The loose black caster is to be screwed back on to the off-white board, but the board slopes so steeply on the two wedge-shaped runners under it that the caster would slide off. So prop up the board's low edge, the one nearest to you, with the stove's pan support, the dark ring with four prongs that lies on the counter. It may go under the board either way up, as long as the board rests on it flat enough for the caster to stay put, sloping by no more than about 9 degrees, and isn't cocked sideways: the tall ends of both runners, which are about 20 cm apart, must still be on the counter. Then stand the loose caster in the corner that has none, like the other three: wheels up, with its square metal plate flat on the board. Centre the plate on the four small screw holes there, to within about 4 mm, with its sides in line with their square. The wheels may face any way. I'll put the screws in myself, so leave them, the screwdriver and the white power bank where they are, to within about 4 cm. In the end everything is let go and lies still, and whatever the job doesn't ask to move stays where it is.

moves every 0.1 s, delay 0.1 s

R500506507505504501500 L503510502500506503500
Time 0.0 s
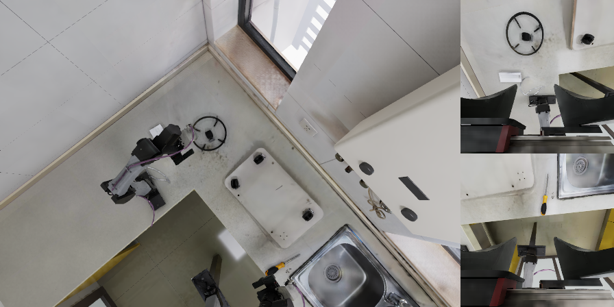C581 R544797160534590526558502418087 L448797303539588526553502415087

R499512514511507502500 L506519504500511506500
R497515520516511503500 L510529507500517509491
R492512524520512504500 L513532509500521511491
R491510526522513504500 L514533508500523511489
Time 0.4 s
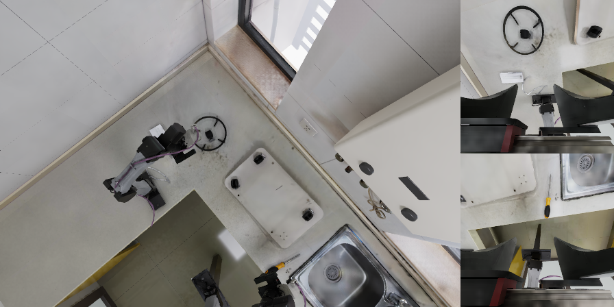C581 R545803163534589531551510415087 L448803305534591522545505411081

R491511527523514504500 L514533508501525510494
R491512528523514505500 L513533507501525510492
R490512528522514506500 L513533507501525510495
R490512529522513507500 L514533508500525511492
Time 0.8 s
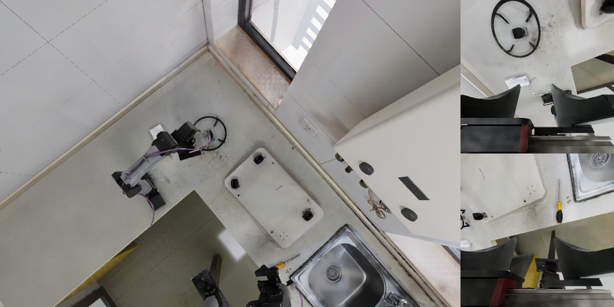C581 R545809169539582543538528412087 L452815307526595514523507403070

R490512529523513507500 L513533509501525511494
R490512529523513507500 L513533509501525511491
R489512528523512507500 L512533509501525511494
R489511528522512507500 L512534510501525511492
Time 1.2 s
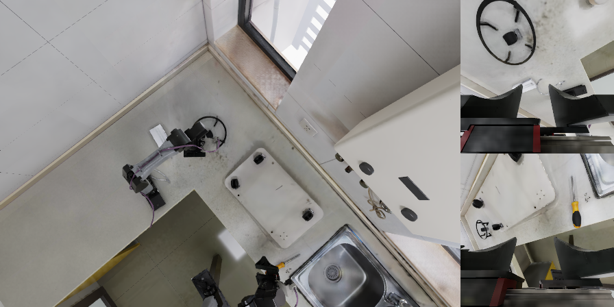C581 R545816177543573554524548416087 L455826310517598507499507400060

R490512527522513508500 L512535510501525511495
R490512527522513508500 L511536510501525511492
R491513526522513508500 L511537510501525511494
R492512524520513508500 L509540509501520509495
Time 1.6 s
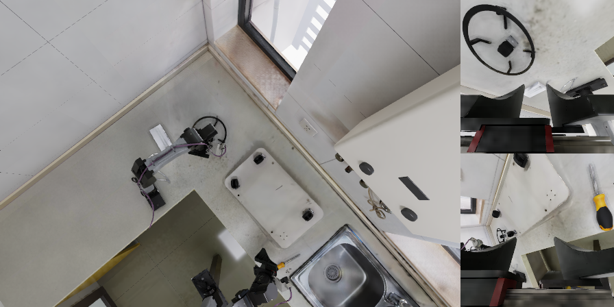C581 R543823185548561563512566426087 L458837313506600503474505403050

R494512522519514508500 L506543507501516507500
R496507515514511506500 L502532504500511505500
R497508514515512506500 L500526501500507503500
R499508517517513504500 L502524501500504501500
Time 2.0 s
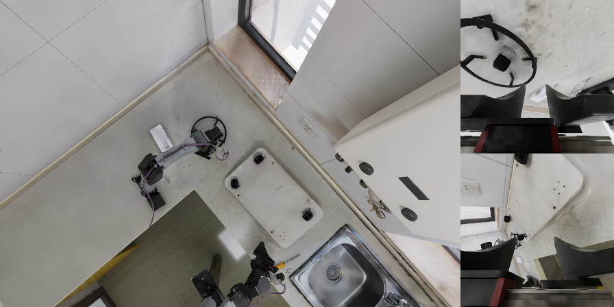C581 R541829192551552568500579439087 L459850315499600503460502408047

R498513520518514505500 L501517499
R498517520518516507500 L500510498
R500520520518516509500 L502505499
R501524518518517510500 L503503500
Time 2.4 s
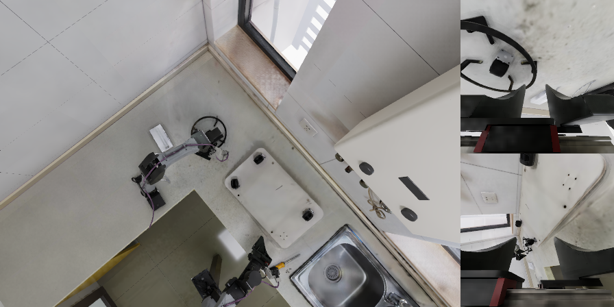C581 R540833200558539571494590457087 L459854315498600503459502409047

R504528517517517509500 L503503500
R505531515514515508500 L502503499
R505526508509512507500 L501502500
R506523504505509505500
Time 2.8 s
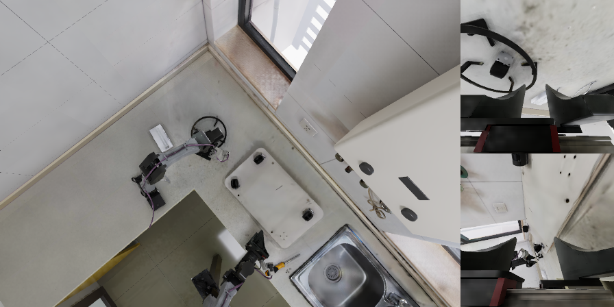C581 R540842207565530570483595475087 L459855315499600503458502409047

R506517503503506502500
R505518504501504501500
R503518503
R502512503
